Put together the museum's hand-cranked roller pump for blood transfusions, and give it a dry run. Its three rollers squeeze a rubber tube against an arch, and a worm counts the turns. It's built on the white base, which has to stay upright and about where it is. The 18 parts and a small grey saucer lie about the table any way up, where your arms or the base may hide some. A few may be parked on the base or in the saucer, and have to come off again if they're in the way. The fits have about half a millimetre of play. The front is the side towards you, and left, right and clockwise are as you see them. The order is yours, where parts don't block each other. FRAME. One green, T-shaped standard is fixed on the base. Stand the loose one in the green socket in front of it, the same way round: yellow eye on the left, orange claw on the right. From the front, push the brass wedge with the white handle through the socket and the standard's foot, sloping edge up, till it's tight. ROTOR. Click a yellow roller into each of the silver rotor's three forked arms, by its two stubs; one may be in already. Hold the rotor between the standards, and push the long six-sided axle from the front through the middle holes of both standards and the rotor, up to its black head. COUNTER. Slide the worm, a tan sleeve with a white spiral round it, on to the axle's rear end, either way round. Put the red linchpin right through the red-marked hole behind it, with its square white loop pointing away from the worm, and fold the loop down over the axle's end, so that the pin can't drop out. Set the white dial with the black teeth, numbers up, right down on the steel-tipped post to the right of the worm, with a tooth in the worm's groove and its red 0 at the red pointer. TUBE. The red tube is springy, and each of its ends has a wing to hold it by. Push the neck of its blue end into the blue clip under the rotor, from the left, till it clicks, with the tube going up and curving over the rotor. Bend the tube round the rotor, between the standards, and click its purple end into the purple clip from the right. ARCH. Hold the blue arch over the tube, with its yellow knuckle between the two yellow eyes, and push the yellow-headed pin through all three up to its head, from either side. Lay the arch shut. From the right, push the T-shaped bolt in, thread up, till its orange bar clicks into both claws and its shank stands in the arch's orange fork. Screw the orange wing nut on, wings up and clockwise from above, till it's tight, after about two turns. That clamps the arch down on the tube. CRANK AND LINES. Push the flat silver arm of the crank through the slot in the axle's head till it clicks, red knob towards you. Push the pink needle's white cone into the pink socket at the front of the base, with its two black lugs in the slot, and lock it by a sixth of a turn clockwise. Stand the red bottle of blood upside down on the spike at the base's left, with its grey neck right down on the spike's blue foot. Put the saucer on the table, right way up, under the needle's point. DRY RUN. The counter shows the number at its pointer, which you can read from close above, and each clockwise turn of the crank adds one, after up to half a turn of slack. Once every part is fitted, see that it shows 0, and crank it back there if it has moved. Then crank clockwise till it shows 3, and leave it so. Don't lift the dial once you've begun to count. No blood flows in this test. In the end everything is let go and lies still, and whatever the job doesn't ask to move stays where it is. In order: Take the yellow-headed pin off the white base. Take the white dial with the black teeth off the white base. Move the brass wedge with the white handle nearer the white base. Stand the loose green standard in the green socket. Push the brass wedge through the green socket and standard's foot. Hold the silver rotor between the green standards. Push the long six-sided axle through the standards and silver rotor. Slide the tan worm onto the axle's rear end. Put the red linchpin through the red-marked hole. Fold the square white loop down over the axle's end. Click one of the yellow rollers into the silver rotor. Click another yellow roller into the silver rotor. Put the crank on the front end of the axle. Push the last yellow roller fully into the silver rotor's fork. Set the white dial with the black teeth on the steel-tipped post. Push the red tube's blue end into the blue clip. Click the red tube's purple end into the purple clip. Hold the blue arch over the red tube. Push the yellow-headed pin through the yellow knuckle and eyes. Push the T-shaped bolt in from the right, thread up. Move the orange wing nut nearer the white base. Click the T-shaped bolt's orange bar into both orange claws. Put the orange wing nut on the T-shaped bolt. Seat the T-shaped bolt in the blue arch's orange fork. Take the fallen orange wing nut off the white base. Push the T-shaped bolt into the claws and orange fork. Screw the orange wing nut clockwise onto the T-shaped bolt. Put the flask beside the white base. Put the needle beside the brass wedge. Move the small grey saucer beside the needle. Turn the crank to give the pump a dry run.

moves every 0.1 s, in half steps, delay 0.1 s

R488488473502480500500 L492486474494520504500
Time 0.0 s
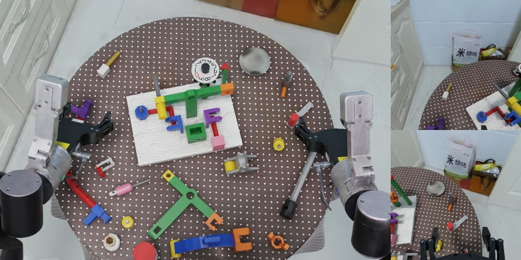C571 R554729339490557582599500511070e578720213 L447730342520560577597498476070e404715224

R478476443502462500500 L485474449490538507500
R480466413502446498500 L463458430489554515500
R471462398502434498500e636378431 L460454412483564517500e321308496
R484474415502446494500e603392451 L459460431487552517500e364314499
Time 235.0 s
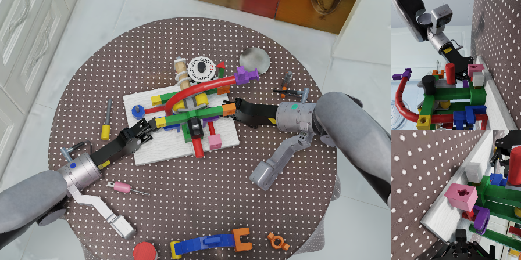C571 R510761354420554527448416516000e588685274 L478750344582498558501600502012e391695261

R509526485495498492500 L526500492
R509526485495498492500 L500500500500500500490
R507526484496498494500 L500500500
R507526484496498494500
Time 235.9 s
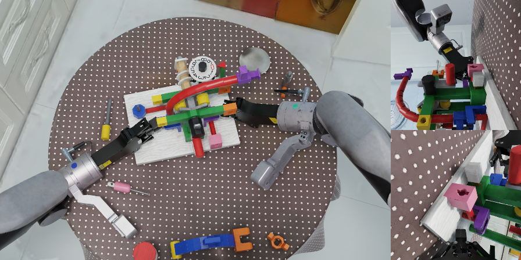C571 R510761355420555526448416517000e588685274 L478750344581498558501600502011e391695261

R507526484496498494500
R507526484496498494500
R507526484496498494500
R507526484496498494500
R507526484496498494500
R507526484496498494500
R507512484496498494500
R507500484496498494500
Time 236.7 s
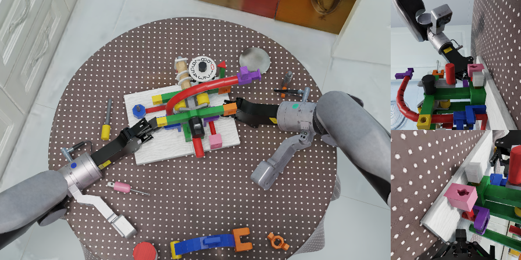C571 R510761354421555526448416517000e589685274 L478750344581498558501600502012e391695261

R523478482498498494500
R537456486
R564456494
R578472497
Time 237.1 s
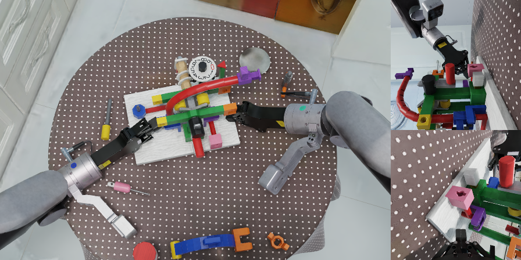C571 R515757350422558524445418518000e594682271 L478750344581498558501600502012e391695261

R584482494
R578482491502502496500
R542442469509498483529
R504402446514496473529
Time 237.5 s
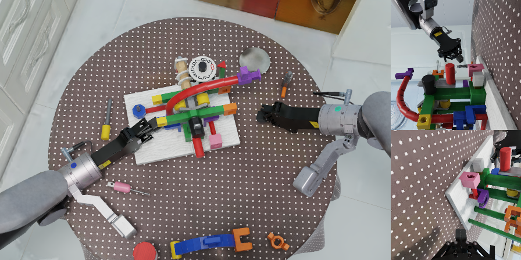C571 R529753348424560525442420517003e602676266 L478750344581498558501600502012e391695261

R482372439518494469522
R482372439518492467506
R479366451522490462500
R477364461525490458500e511460489
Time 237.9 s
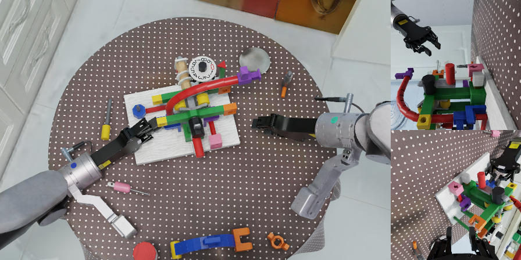C571 R527732335440574529424436507028e613664257 L478750344581498558501600502012e391695261

R471360480531488450500e490464525
R466364494532486444500
R458382535536484437500
R458400569538482433500
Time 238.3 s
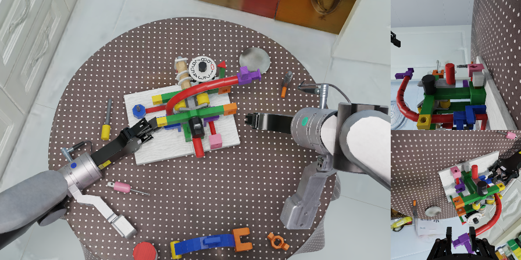C571 R524710332465585538407465493028e611657260 L478750344581498558501600502012e391695261

R465436571529486448500
R472462562520490463500e427432555
R490486533509496481500e461450523
R497486512506498494500
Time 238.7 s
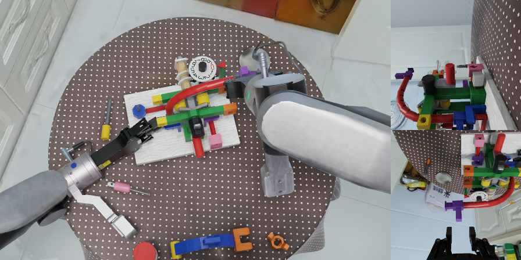C571 R518697345494584554402505481028e595645278 L478750344581498558501600502012e391695261

R502494502
hold
hold
R499518514
R500532526502498500500
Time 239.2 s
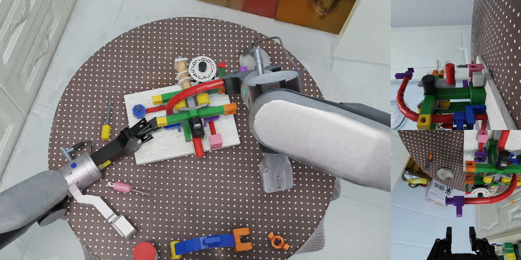C571 R518696346495583555402507481028e593642278 L478750344581498558501600502012e391695261

R499536518
R501530514e492478503
R499526514e490470503
R505514518
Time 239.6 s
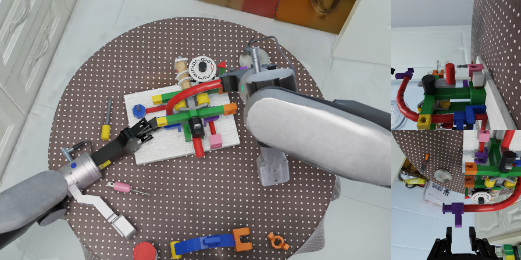C571 R517702350494583555402506479028e592643279 L478750344581498558501600502012e391695261

R501510512
R499510508
R498514506e492486503
R499514508e492482503
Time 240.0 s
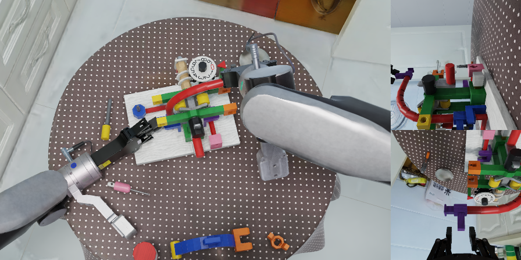C571 R517705353494583556402507480028e591641280 L478750344581498558501600502012e391695261

R501508510
R499508510
R498508506
R500506502500500500472
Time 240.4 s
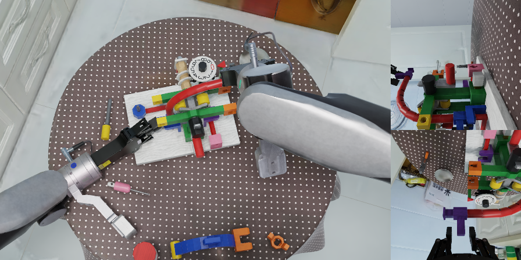C571 R517707354495583556402507480028e589640281 L478750344582498558501600502012e391695261

R500502500500500500472
R500500500500500500483
R500500498500500500489
R500500498500500500489
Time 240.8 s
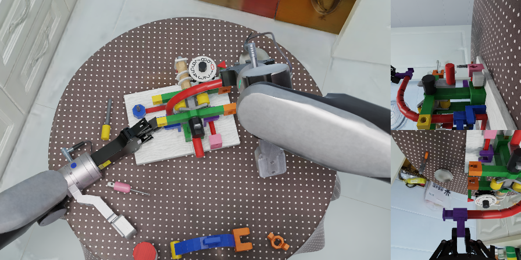C571 R517707355495583556402508480011e590640280 L478750344582498558501600502012e391695261

R500500500500500500489
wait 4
R506516502497500514490
R510530505492498529490
R520544507489500541490
R521552509487502549490
